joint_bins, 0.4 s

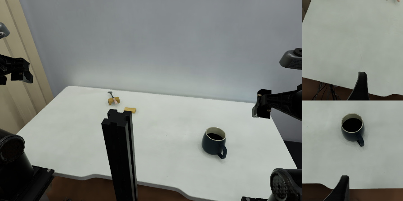R joints 6 24 -32 -2 66 8, 128 -294 364, 61 4 -79, -1 -100 -6, 100. L joints -12 24 -38 18 70 -28, 137 340 388, 64 11 -76, 22 -97 5, 60. Camera -228 -75 622, 81 14 -57, 17 -98 0

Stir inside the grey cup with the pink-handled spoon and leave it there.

122 154 119 133 122 121 255 184 160 112 98 107 168 152
